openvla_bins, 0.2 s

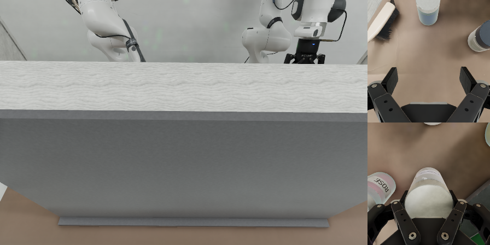R -211 88 921, -2 60 80, 63 62 -46, 77. L 477 -173 897, -1 91 42, -100 -1 0, 88. Camera 879, 1 -60 -80

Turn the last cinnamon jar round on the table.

128 128 128 128 128 128 107 128 128 128 128 128 128 255
